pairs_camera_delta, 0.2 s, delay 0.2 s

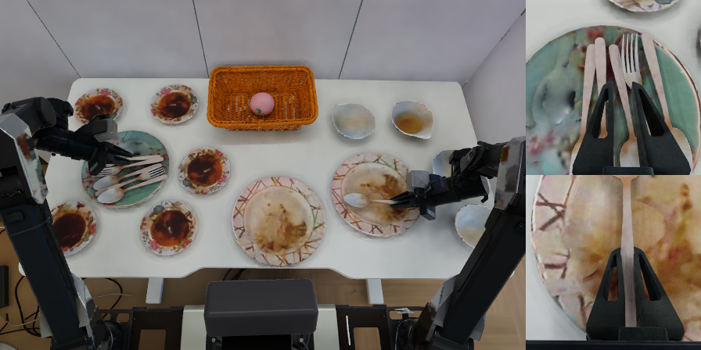R 329 68 874, -71 27 65, 7 -89 45, 11. L -335 -42 869, 68 20 71, 21 87 -44, 17. Camera 856, 0 -43 -90

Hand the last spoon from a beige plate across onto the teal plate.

R: position x=-78 y=-22 z=-38 rotation rx=-2.7 ry=-0.2 rz=-4.5 grip=-11 | L: position x=+95 y=-2 z=-58 rotation rx=+0.5 ry=+2.9 rz=+3.6 grip=+6
